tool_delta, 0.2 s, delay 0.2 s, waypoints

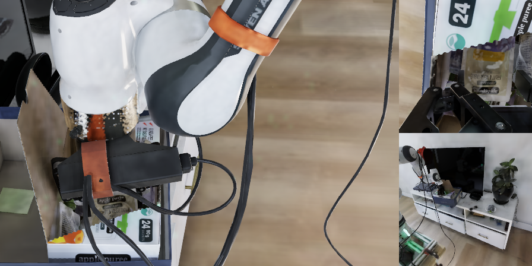R -118 646 649, -3 99 12, -97 0 -23, 66. Camera 747, 0 63 78, 100 0 0

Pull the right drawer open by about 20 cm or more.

R499501496500500500501
